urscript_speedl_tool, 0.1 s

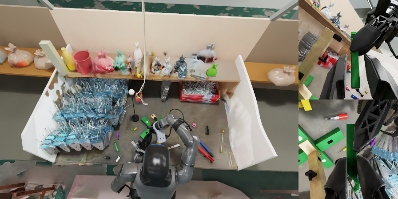R 16 929 375, -41 91 0, -85 -38 -36, 13. L 7 943 358, 49 -48 73, 51 -52 -68, 23. Camera 1120, 0 83 56, 100 -1 0

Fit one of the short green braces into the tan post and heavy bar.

speedl(in_tool([0.000, 0.000, 0.000, 0.00, 0.00, 0.00]), a=5) # right
rq_move(255) # right
speedl(in_tool([0.004, -0.001, 0.004, 0.00, 0.00, 0.00]), a=5) # left
rq_move(175) # left
